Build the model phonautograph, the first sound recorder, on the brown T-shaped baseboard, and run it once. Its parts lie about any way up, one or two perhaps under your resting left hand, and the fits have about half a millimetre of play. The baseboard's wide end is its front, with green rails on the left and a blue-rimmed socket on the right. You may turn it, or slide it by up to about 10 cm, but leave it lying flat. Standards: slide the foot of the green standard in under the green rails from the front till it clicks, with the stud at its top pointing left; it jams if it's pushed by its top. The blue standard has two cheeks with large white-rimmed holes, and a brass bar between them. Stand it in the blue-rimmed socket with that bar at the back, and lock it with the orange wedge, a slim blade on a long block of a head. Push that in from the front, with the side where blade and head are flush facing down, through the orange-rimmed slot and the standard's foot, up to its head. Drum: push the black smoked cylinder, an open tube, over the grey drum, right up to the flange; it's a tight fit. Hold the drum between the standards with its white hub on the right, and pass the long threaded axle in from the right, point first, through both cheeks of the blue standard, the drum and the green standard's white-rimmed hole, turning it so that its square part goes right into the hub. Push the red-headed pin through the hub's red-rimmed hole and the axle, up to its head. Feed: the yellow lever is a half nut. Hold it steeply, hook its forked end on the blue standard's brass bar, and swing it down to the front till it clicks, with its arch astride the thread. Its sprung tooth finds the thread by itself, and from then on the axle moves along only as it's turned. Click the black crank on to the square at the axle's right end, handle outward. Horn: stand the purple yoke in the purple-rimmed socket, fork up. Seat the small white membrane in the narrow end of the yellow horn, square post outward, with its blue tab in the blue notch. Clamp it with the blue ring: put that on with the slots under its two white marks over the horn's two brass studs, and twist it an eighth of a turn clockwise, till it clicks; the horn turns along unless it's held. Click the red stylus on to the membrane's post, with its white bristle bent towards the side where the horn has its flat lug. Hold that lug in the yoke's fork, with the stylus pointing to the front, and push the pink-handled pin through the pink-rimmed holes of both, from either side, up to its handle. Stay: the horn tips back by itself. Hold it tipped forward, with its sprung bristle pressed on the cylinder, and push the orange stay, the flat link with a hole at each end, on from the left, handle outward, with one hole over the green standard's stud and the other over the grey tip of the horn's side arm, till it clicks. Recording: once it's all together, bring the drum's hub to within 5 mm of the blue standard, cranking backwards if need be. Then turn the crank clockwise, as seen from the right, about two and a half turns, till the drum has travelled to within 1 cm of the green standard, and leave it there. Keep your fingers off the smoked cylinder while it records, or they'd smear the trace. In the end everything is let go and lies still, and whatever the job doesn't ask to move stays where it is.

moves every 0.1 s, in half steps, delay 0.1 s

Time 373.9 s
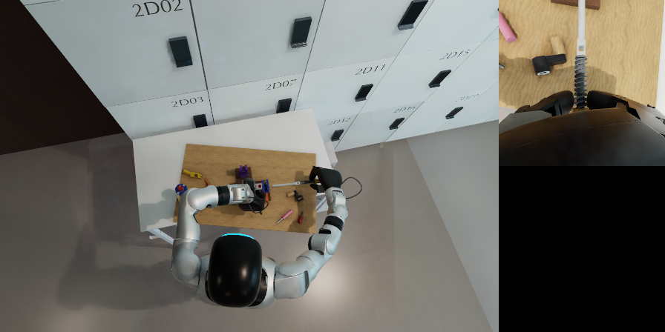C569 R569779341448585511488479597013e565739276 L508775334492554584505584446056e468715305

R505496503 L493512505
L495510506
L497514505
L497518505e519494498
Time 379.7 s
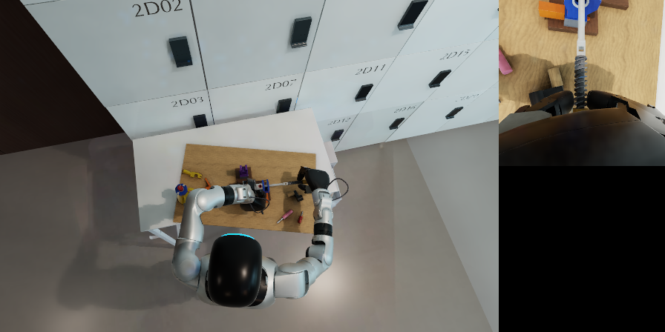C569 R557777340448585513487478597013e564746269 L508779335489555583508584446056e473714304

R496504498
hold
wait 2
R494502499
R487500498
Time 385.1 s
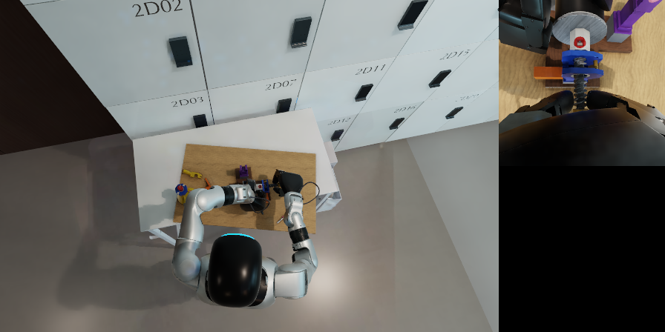C569 R534778337450585513490479597013e554754266 L508779335489555583508584446056e473714304

R481496497501494503490
R485496499501494503490
R485498499501494503490
R485498499
R485498499 L503498499
R484498497 L508498497499502497490
R483500498 L512496495
R481500497502494501490 L514496494497504496490
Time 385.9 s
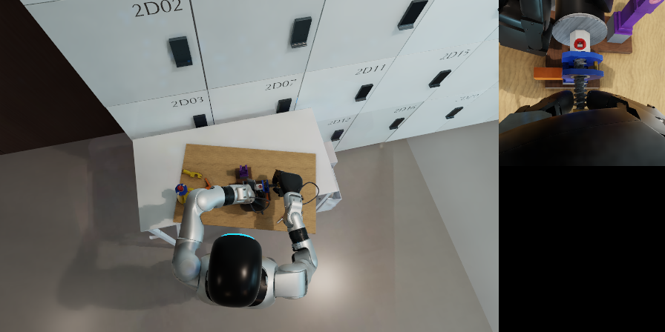C569 R533778337450585513490479597013e554754266 L508779335490555583508584446056e473714304

R483500498 L513496495
R485498499 L513496495e510490498
R486498497 L513496495e510490498
R487498498 L512498497
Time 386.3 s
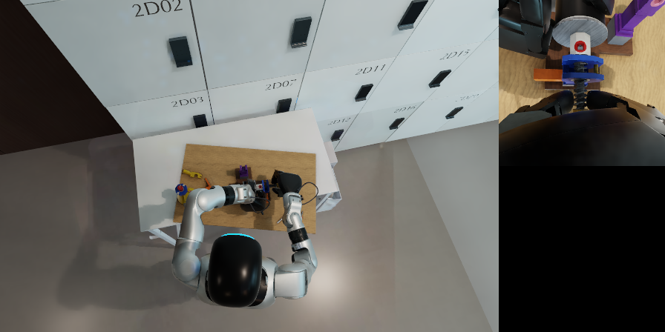C569 R533778337450585513489478597013e554754266 L508779334489555583507583445056e474714304

R487498498 L512496497501502494490
R489498499 L514496498501502494490
R489498499 L515496496500502496490
R489498499 L514496498
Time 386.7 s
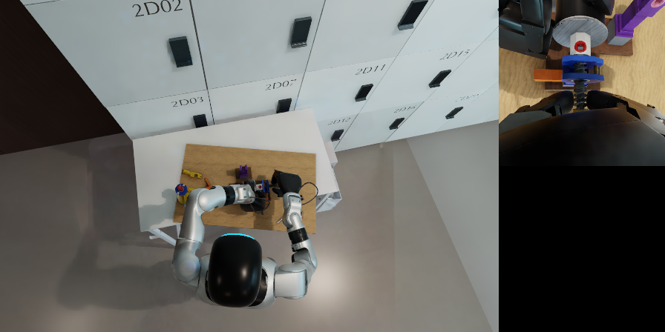C569 R533778337450585513489478597013e554754266 L508779334489555583507583445056e474713304

R489498499 L512496497
R489498499 L514496498500504496490
R491498500 L515496496500504496490
R487498498 L515496496500504496490
R486500497 L515496496
R483500498502496501490 L515496496
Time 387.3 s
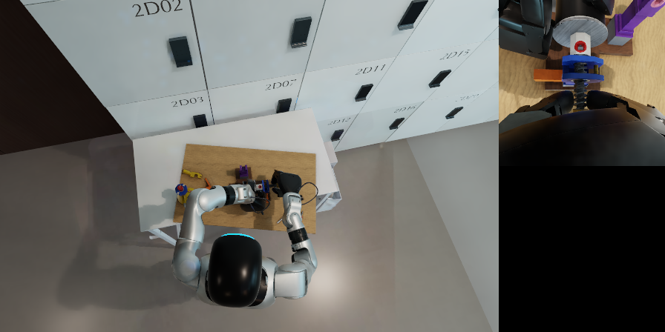C569 R533778337450585514489478597013e554754266 L508779334489555582507583445056e474713304

R481500497503494499490 L515496496
R483500498502494501490 L516496494
R484498497500494500490 L516496494
R484498497499494502490 L516496494
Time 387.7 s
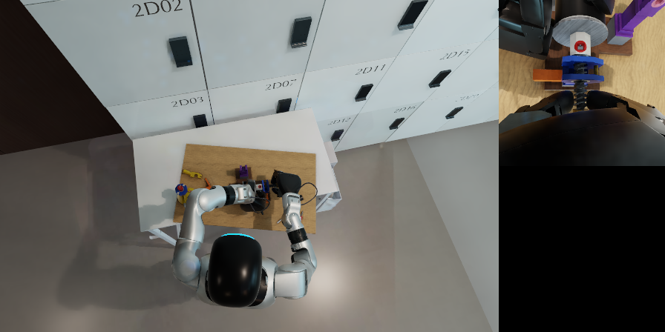C569 R532778337451586514489477597013e553754266 L508779334489555583507583445056e474713304

R484498497499494502490 L516496494498504495490
R484498497501494503490 L516496494498504495490
R486498497501494503490 L515496496
R483498498501494503490 L517496497500502496490
R485498499501494503490 L517496497
R486500497499494502490 L514494498
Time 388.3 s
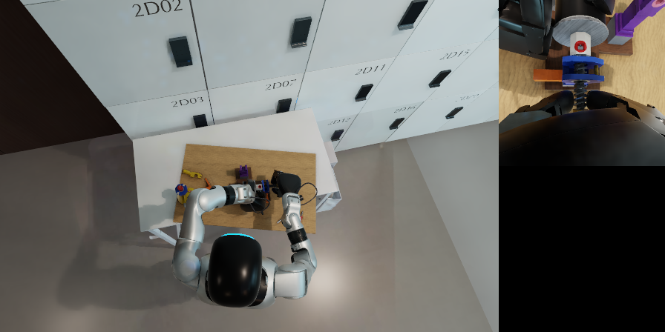C569 R532778337451586515489477597013e553754266 L508779334488555582507583445056e474713304

R486498497499494502490 L515496496501504494490
R483498498501494503490 L515496496501504494490
R490500497500496500490 L512496497500504496490
R496500498 L508498497499502497490
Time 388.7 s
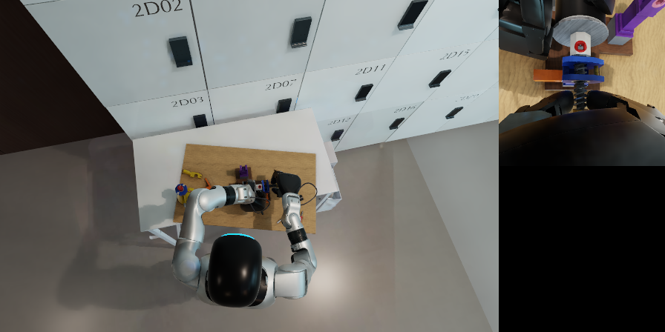C569 R532778336451586514489477597013e553754266 L508779334488555582507583445056e474713304

R503500499501498498490 L505500498
R504500500502500496490 L503500499498500499490
R503500499501500498516 L503500499498500499518
R503502499501500498516 L503500499500500500518
R501502498500500500513 L504500500500500500515
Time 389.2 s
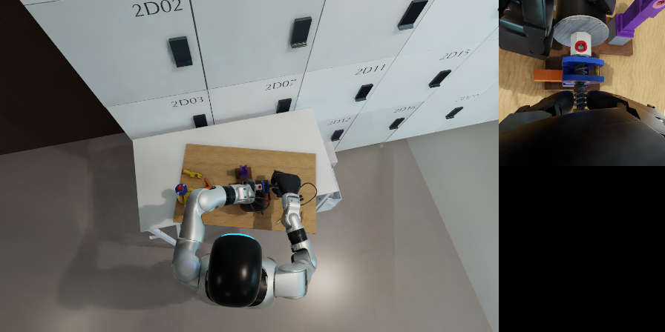C569 R532778336452586514487477596014e553754266 L508779334488556582507583445058e474713304

R511504501498504499509 L500500500500500500510
R513504500498504499507 L497500501500500500508
R513504500498506499506 L496500500499500502507
R511504501498504499506 L498500499499500502506
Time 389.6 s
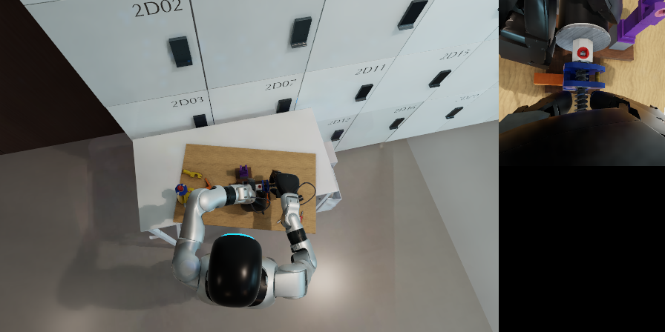C569 R531778336451586514486477596019e553754266 L509779334489555583508583445064e475713304

R511502501498504499506 L498500499499500502506
R504502500500502500505 L498502499499500502505
R502500501501502498505 L498500499500500500505
R502500501501500498505 L498500499500500500505
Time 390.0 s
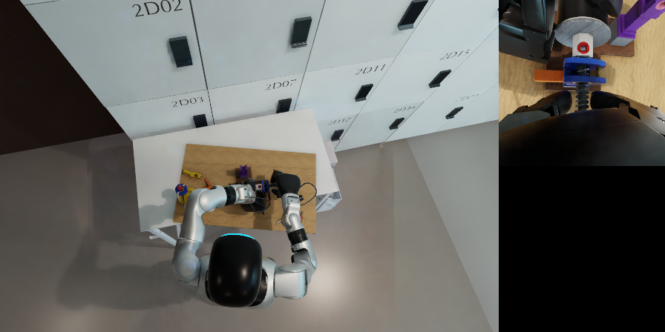C569 R532778336452587514487477597019e553754266 L508779334489555582507583445064e475713304

R500500500500500500505 L497500501500500500505
R499498502502498501505 L500500500500500500505
R497498501500500500505 L500500500500500500505
R500500500500500500505 L500500500500500500505
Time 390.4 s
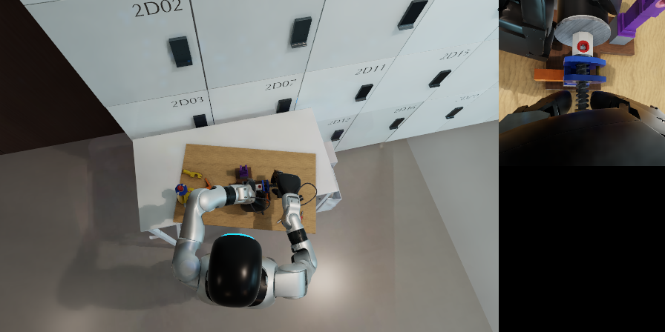C569 R532778336452587514487477597019e553754266 L508779334489556582507583445064e474713304

R500500500500500500505 L500500500500500500505
R498498499500498500505 L500500500500500500505
R498500499500500500505 L500500500500500500505
R500500500500500500505 L500500500500500500505
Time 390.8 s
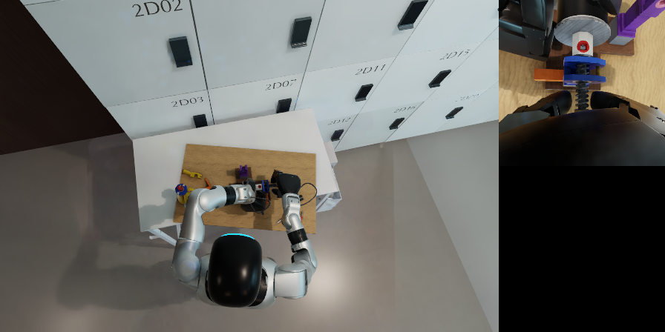C569 R532778336452587514488477597019e554754266 L508779334489556582507583445064e474712304

R500500500500500500505 L500500500500500500505
R508480497500500500505 L503488484500500500505
R521462494500500500505 L506476465500500500505
R536446495504498497505 L509464455494500499505
R543444494505498494505 L510458456486500497505
R555456493509492482505 L514448462481498493505
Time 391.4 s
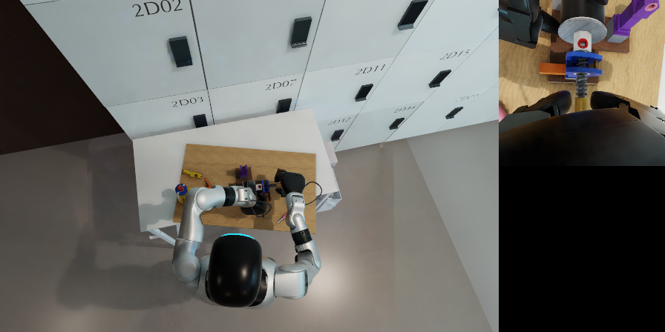C569 R536772336454587515486477596019e557752265 L509774330488556582507583445064e473708304

R568466493514488471505 L516444463476498490505
R572480489517484466505 L525442459472498484505
R566484488518482464505 L531442455470498479505
R558490486518480464506 L535442455470496474505
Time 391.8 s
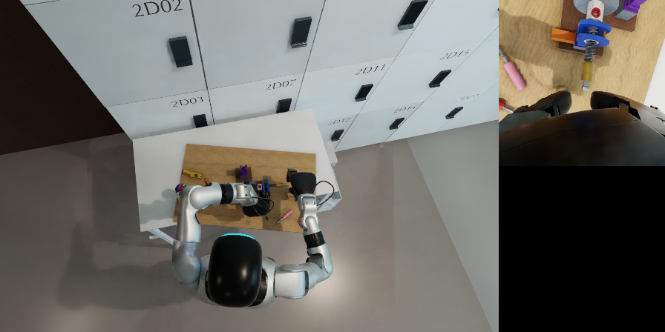C569 R548767334469593518474473593019e565748262 L511764325490566575513575435064e471701303

R553492483518480464506 L541442453469496472505
R551498478518478464506 L542444456470496470505
R548500475516478463506 L543446458471498468505
R539502470513474464506 L541446462474498467505
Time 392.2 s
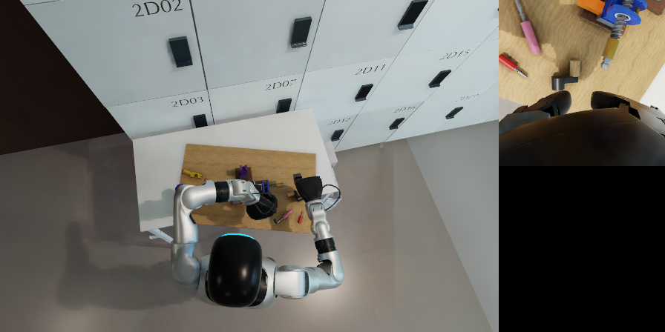C569 R556767330485596523455473585020e571743256 L517754318499578563526561425065e468697302

R534504468513472464506 L542444465475496465505
R525508463511468468506 L543440467474496463505
R518512460509466469506 L543438467472496462505
R512514457508466470505 L538438472472494462505
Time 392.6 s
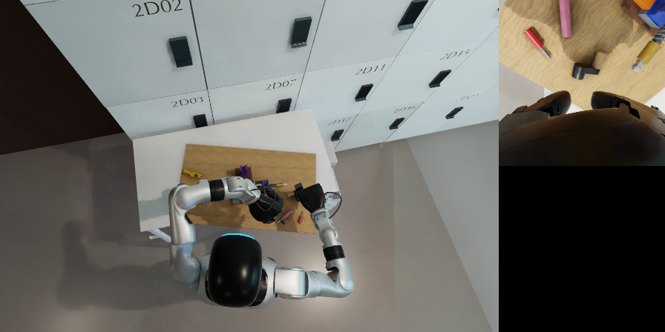C569 R560770323500596527436479574021e575738249 L523746314513585551538544419065e465696302

R507518454505464471505 L537438474471492459505
R500522449503462475505 L533436478471492459505
R496528445502460477505 L531434482471492459505
R489536441501460480505 L523434489471490459505e474522503
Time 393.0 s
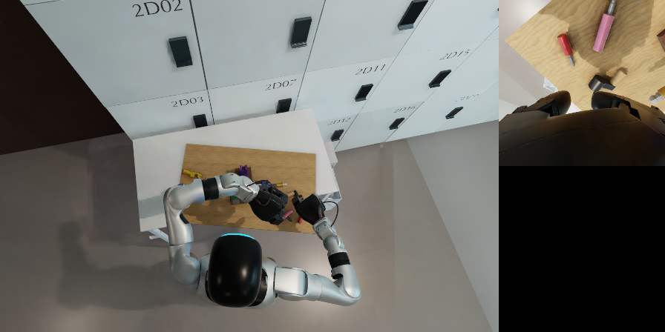C569 R560774314508595531418488556021e577733244 L527736310528587539550522416065e461696302

R484540441503458481505 L519434494471490459505e474526503
R485544453501466485505 L514432498472488457505
R489548463501472489505 L512432503473488460505
R499534479499486493505 L505434507471486459505
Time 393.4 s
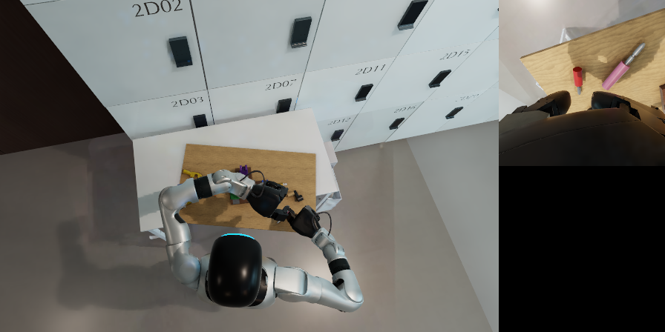C569 R556780305508594534406496535021e577731241 L530727310544585528558496419065e456700302

R506520487497496496505 L502436510473484460505
R509506495499502497505 L494438517472482462505
R510504498499502497505 L491442518472484462505
R510504498499502497505 L486448520473484464505
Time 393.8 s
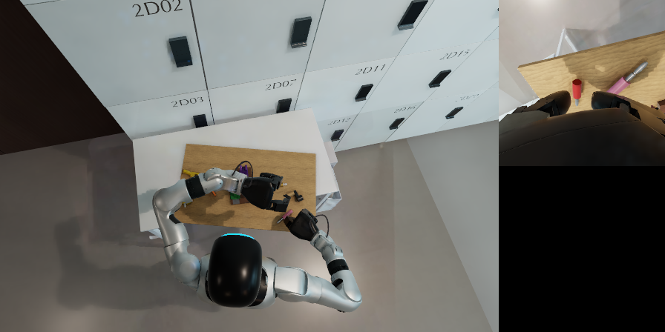C569 R555783303508594534405497530021e577733241 L529719313558578521563472428065e452702301

R508504497498502499505 L486452520476486468505
R507502499500502500505 L488458516480488472505
R505502498500502500505 L489468513484490479505
R504500500500502500505 L488474512486492482505
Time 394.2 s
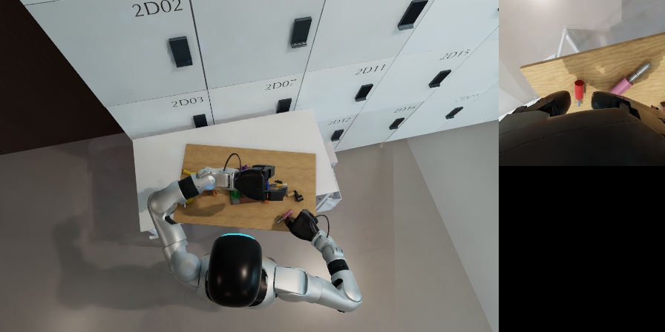C569 R556784303509594534405498531021e577733241 L526713317568571517564453439065e448705300

R502498501500502500505 L488476510489494486505
R502498501500500500505 L491478509491494487505
R500500500500500500505 L492480507491494487505
R500500500500500500505 L491480509492494485505
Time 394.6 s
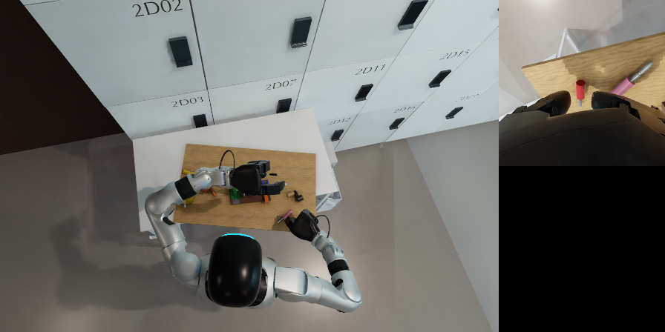C569 R556784303509594534405498531021e577733241 L524711319571569516564446446065e446705300

R500500500500500500505 L493482505493496488505
R500500500500500500505 L496484503495498491505
R500500500500500500505 L498486499497500492505
R500500500500500500505 L499488497499500493505
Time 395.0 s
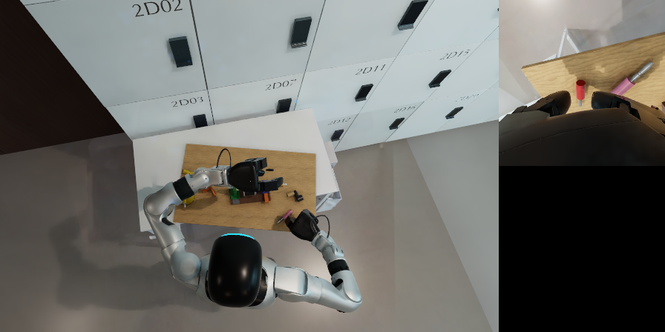C569 R556784303509594534405498531021e577733241 L523710321573566516564442449065e445706299

R500500500500500500505 L499488497499500493505
R500500500500500500505 L501488498500500496505
R500500500500500500505 L501492498500500496505
R500500500500500500505 L501496498499500497505
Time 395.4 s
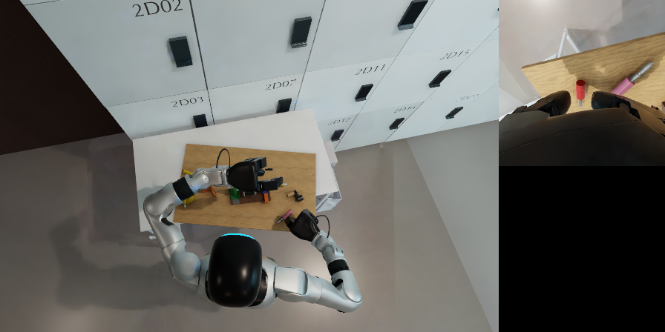C569 R556784303509594534405498531021e577733241 L523709320574565516563441450065e445706299

R500500500500500500505 L501498498500502500505
R500500500500500500505 L500500500500500500505
R500500500500500500505 L501500498500502500505
R500500500500500500505 L500500500500500500505
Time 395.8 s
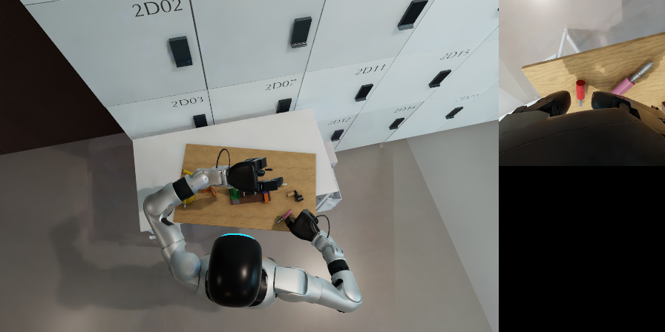C569 R556784303509594534405498531021e577733241 L523709320575565515562440449065e445707299

R500500500500500500505 L500500500500500500505
R500500500500500500505 L484494514490492493505
R500500500500500500505 L468490529479484483505
R500500500500500500505 L453488542471476477505
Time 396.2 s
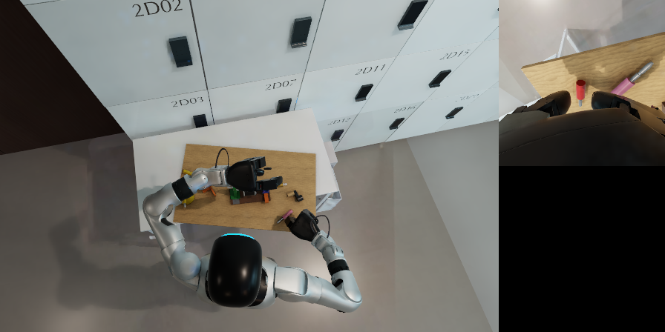C569 R556784303509594534405498531021e577733241 L522709321576563515562437453065e444707299

R500500500500500500505 L449488540470476474505
R500500500500500500505 L445492540470476474505
R500500500500500500505 L444496537469476476505
R500500500500500500505 L440504535469478478505
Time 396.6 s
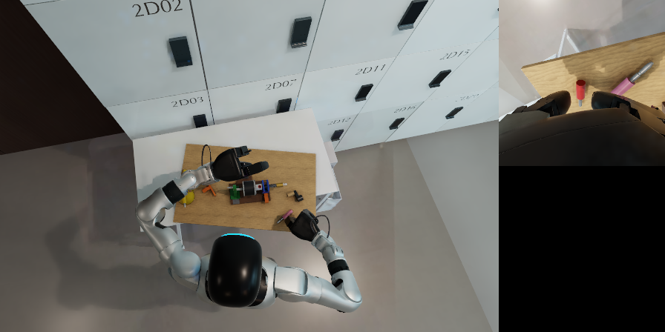C569 R556784303509594534405498531021e577733241 L512708329582555517557422476065e438710295

R500500500500500500505 L438508536469476478505
R500500500500500500505 L435514533468476480505
R500500500500500500505 L431518531469476481505
R500500500500500500505 L430522526469476482505
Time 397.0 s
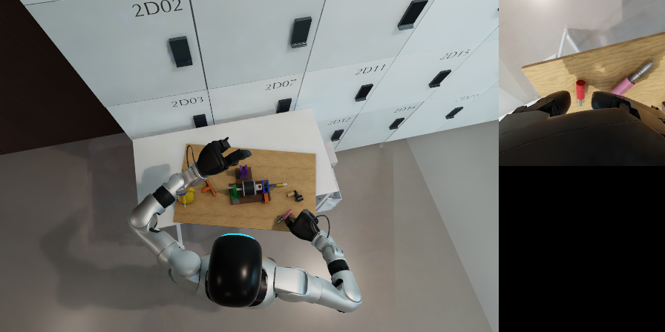C569 R556784303509594534405498531021e577733241 L501710336585548520549413500065e433712290

R500500500500500500505 L430528521469478482505
R500500500500500500505 L453518510479486488505
R500500500500500500505 L454522507478486489505
R500500500500500500505 L445530507476484490505
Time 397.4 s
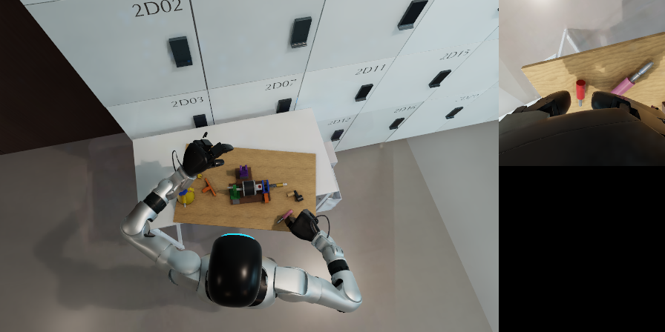C569 R556784303509594534405498531021e577733241 L489714339587544524540411521065e428713285

R500500500500500500505 L451528505478486491500e482510473
R500500500500500500505 L453532501478486491500e485508472
R500500500500500500505 L445532500476484490500
R500500500500500500505 L453526497481486493500
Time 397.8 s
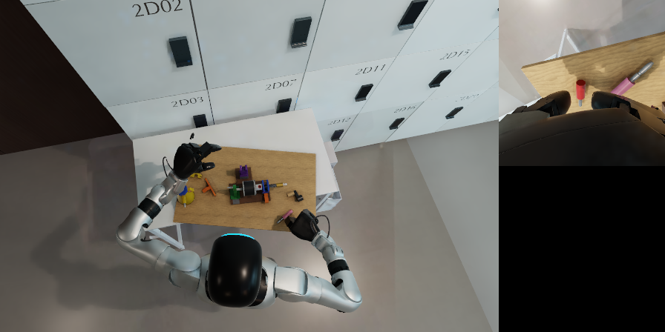C569 R556784303509594534405498531021e577733241 L480720341586543526532413538065e425714281

R500500500500500500505 L453530492478486491500
R500500500500500500505 L445540489475486492500
R500500500500500500505 L448540488476486495500
R500500500500500500505 L450540484476488495500
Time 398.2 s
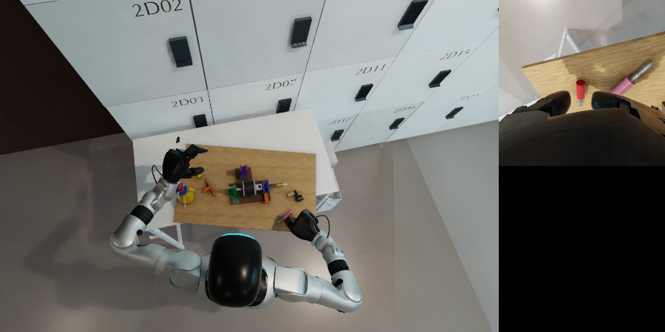C569 R556784303509594534405498531021e577733241 L470726340586543529523418552065e423713275

R500500500500500500505 L443544481471484495500
R500500500500500500505 L448542479474486494500
R500500500500500500505 L450542475474486494500
R500500500500500500505 L449546468471486495500
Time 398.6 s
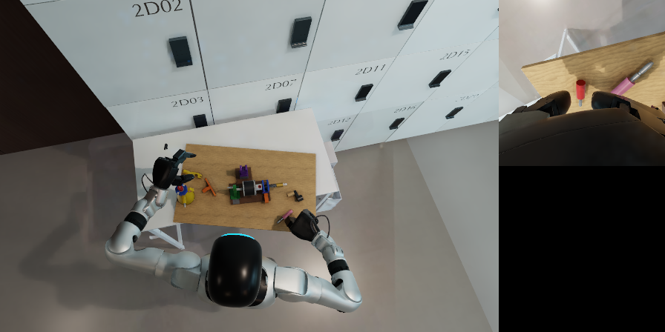C569 R556784303509594534405498531021e577733241 L461732337584544531515426565065e421710271

R500500500500500500505 L451542469472486498500
R500500500500500500505 L453542464472486498500
R500500500500500500505 L451548458470486497500
R500500500500500500505 L453544459472488498500
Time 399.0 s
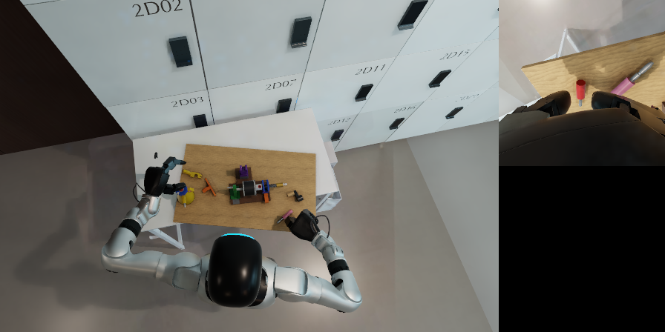C569 R556784303509594534405498531021e577733241 L452739332582547531507436577065e421707267

R500500500500500500505 L456544454470488497500
R500500500500500500505 L453544446467488499500
R500500500500500500505 L457542448469488500500
R500500500500500500505 L462540441468488498500
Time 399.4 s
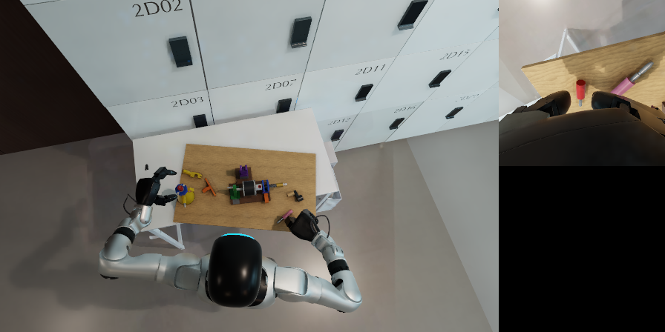C569 R556784303509594534405498531021e577733241 L445745325581551530500450586065e421704263

R500500500500500500505 L460544436465488499500
R500500500500500500505 L463538440467488499500
R500500500500500500505 L467538435467490499500
R500500500500500500505 L466538428465490499500
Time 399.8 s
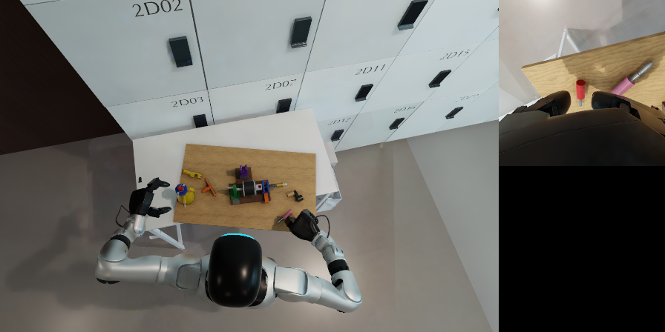C569 R556784303509594534405498531021e577733241 L439750316579555526494465593065e422700260

R500500500500500500505 L469536431467492499500
R500500500500500500505 L474532439470492497500
R500500500500500500505 L476530444472492498500
R500500500500500500505 L476528448474492498500
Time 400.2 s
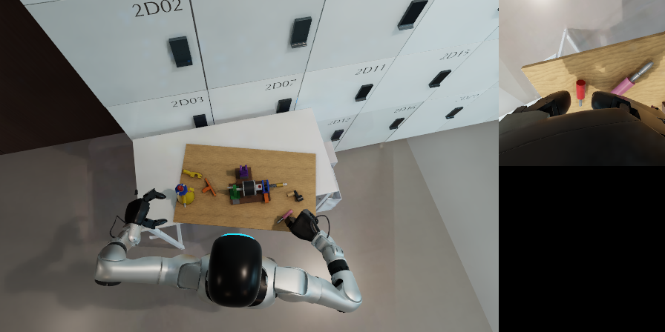C569 R556784303509594534405498531021e577733241 L436755307580557520490480597065e422698259

R500500500500500500505 L476524453478494500500
R500500500500500500505 L480518464484494501500
R500500500500500500505 L483518467486494502500
R500500500500500500505 L484520470487494500500
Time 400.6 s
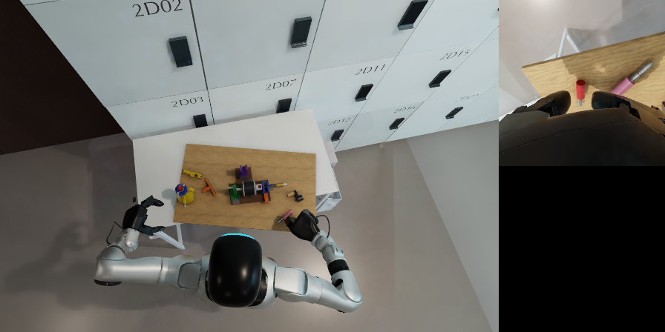C569 R556784303509594534405498531021e577733241 L434757302581557517488488599065e422698259

R500500500500500500505 L484522470487496500500
R500500500500500500505 L484520470487496498500
R500500500500500500505 L486520469487496500500
R500500500500500500505 L486520469487494500500
